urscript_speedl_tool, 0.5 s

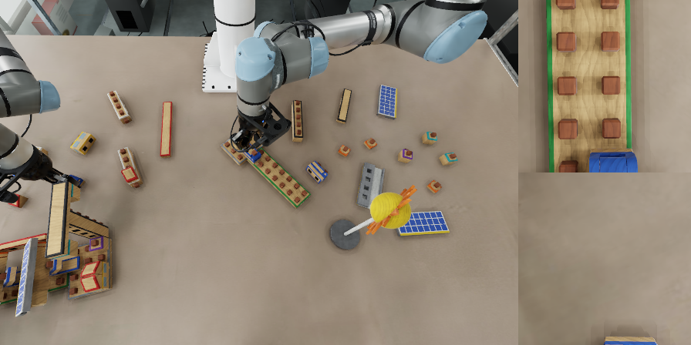R -520 669 267, 0 100 0, -94 0 35, 53. L 8 614 391, 0 100 -1, -74 -1 -68, 43. Camera 697, 5 90 43, 100 -5 0

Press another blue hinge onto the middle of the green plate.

speedl(in_tool([-0.001, 0.000, -0.001, 0.00, 0.00, 0.01]), a=5) # right
rq_move(220) # right
speedl(in_tool([0.000, -0.001, 0.001, 0.00, 0.00, 0.00]), a=5) # left
rq_move(132) # left
